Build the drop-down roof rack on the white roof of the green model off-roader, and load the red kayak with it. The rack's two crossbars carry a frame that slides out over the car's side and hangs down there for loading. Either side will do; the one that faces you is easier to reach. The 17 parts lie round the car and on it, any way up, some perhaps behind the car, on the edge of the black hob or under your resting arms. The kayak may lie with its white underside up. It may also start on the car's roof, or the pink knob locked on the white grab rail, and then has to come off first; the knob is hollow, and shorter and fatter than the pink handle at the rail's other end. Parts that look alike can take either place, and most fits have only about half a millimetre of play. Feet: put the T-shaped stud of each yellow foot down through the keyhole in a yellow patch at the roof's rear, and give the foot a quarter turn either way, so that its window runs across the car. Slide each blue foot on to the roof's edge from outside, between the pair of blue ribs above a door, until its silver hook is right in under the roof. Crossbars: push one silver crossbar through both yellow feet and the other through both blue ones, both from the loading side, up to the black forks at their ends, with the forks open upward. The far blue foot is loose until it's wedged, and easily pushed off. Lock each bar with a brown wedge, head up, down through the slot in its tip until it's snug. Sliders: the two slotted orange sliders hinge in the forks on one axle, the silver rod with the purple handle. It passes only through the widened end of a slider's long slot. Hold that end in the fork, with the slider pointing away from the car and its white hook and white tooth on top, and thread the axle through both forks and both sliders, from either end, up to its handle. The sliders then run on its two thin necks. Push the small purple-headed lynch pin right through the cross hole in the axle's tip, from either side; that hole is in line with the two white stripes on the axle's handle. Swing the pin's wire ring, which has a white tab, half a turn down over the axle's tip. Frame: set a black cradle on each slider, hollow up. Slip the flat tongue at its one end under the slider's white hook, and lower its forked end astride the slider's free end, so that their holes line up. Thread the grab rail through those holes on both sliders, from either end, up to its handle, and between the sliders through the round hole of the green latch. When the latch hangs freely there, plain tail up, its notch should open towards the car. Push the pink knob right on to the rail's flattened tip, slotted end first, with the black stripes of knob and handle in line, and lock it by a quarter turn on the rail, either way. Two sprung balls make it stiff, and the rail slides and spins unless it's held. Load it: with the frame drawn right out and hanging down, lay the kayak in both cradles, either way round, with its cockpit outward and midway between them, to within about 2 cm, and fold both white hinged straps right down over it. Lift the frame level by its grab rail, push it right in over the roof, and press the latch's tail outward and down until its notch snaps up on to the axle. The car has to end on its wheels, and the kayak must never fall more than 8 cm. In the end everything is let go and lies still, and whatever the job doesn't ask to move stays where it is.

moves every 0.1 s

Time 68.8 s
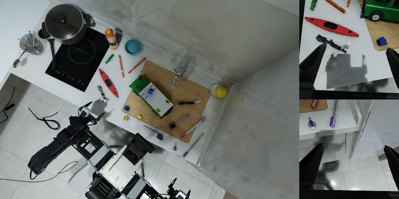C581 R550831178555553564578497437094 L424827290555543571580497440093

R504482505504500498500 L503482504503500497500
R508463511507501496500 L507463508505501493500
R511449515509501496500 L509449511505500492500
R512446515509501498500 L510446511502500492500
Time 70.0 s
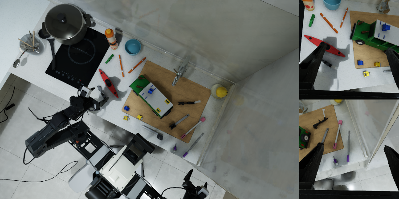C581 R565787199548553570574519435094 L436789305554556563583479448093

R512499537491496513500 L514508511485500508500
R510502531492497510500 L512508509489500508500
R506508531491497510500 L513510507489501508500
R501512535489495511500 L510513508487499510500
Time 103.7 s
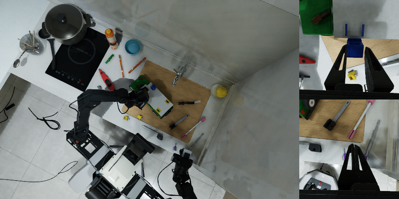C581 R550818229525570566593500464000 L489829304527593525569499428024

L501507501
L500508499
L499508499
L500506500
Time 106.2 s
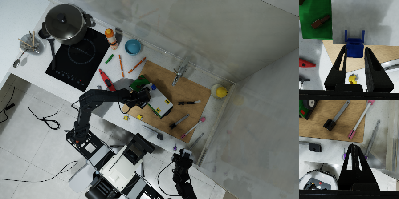C581 R550818229525570566593500464000 L490832305526593527569502428024

L500498501
hold
L500498501
L500498501
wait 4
L502499503
L505500505
L504500504
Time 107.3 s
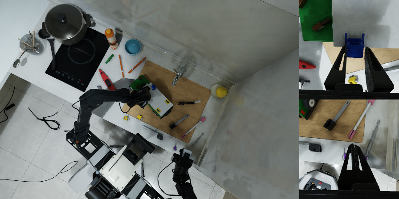C581 R550818229525570566593500464000 L491831307527592528569501428024

L504500503
L505500504
L503500504
L504500504
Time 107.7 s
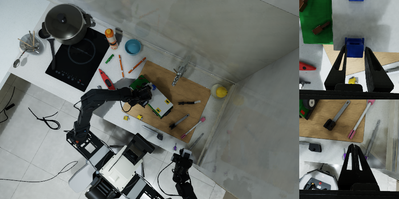C581 R550818229525570566593500464000 L493831308526592527569501428024

L505500504
L504500503
L502500502
L502500502
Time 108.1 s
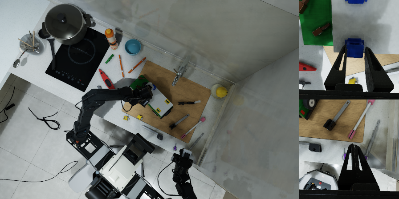C581 R550818229525570566593500464000 L493831308526593527569502428024

L502500502
L502500502
L502500502
L502500502
L502500502
L502499501
L502499501
L502500501
L502500501
L502499501
L502499501
L501498501
L500497501
L500498501500500499514
L500498501500500499513
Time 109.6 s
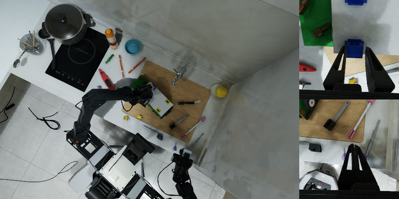C581 R550818229525570566593500464000 L494831309526593527569501428025

L499498500500500500510
L495500496
L495500495
L496500497
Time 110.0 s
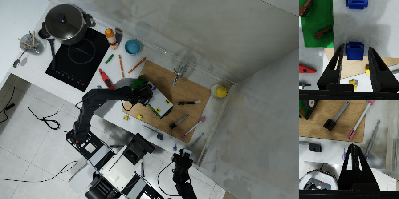C581 R550818229525570566593500464000 L494831310527592528570501428035

L495490495
L494479492
L490480486499506501505
L484488481498512504505
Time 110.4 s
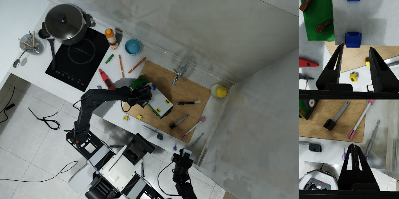C581 R550818229525570566593500464000 L491826306525593525565503424038

L480502480497515507500
L482511480497516508500
L482517481498516509500
L482518481497516509500
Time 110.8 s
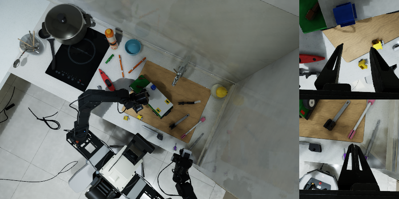C581 R550818229525570566593500464000 L484831298519597517546507411040

L482518481497516508500
L482517481497516508500
L483518481497516508500
L484519481497516508500
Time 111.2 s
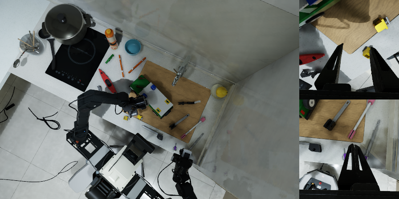C581 R550818229525570566593500464000 L477838291511599510523507403040

L483519481497516509500
L483518481498516509500
L483519481498516509500
L483519481497516509500
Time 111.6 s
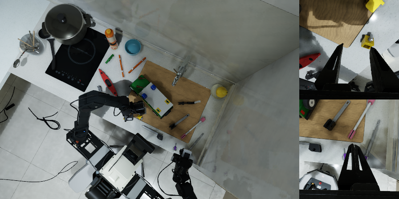C581 R550818229525570566593500464000 L470845284501600506500506400040

L489513488498509506500
L491511489499508505500
L491511489499510504500
L490512489498510505500
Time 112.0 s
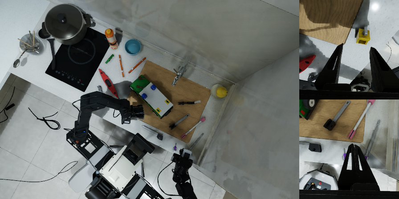C581 R550818229525570566593500464000 L467849280496600504488504401040

L493508493499506504500
L495506494499505503500
L495506493499506503500
L495506494499505503500
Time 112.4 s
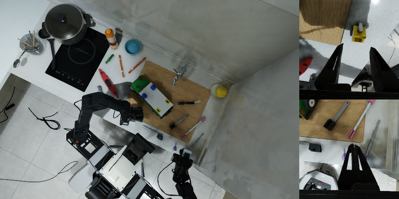C581 R550818229525570566593500464000 L464851278491600503479501402040

L495506494499505502500
L495506494500505502500
L495505494500504503500
L497504496499503502500
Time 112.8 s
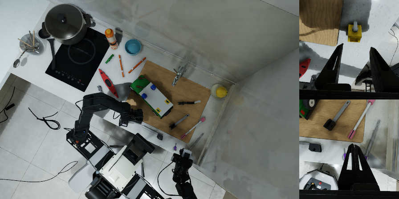C581 R550818229525570566593500464000 L463853276488599504474500404040

L498503498
L499501499
hold
hold
L499509500
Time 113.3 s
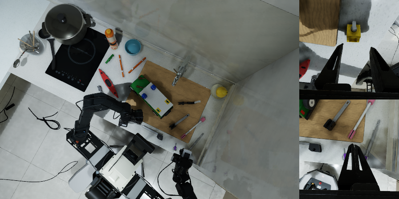C581 R550818229525570566593500464000 L462853275488599503473500404040

L498516501500501501500
L496517501
L497515500
L498512500
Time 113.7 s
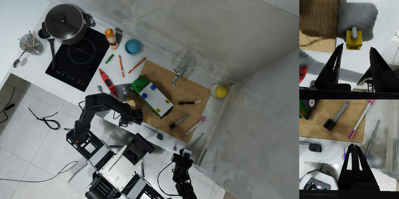C581 R550818229525570566593500464000 L462859276488599503472500404040

L498510501
L498508501
L498506500
L498506500
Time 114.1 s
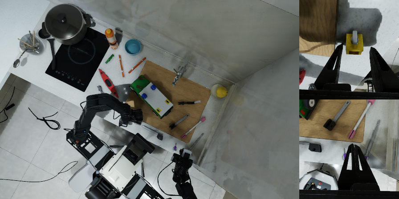C581 R550818229525570566593500464000 L462862276487599503472500404040

L498507500
L499506501
L499504500500500501460
L500502500500500501460
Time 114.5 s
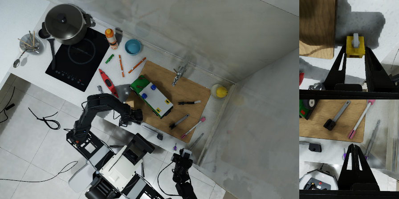C581 R550818229525570566593500464000 L461864276487599503472500404024

L500501500500500501476
L499501500500500500477
L499501500500500500477
L500501500500500500477
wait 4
L501489500500499500490
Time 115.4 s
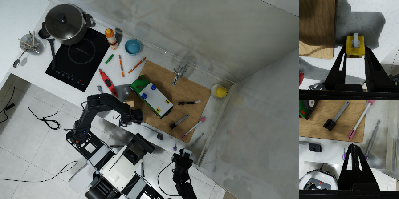C581 R550818229525570566593500464000 L461864276487599503471500404024

L502477500500498500490
L502477500500490499490
L503482499500483497490
L500490499500482499490
